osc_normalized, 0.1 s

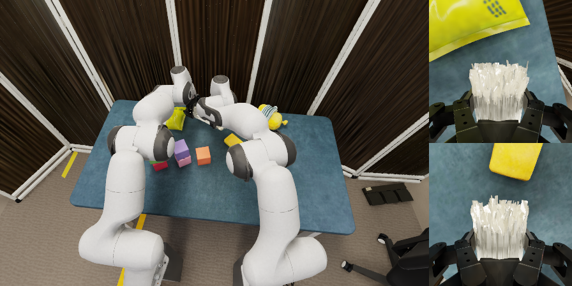R 703 3 88, 4 3 -100, -90 43 -2, 59. L 766 136 91, 8 -17 -98, 90 -42 14, 57. Camera -86 -36 1099, 54 4 -84, 8 -100 1

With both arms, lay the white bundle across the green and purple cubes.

[-0.032, 0.029, 0.061, -0.002, 0.002, 0.044, 0.56, -0.055, 0.033, 0.062, -0.001, 0.000, 0.041, 0.59]
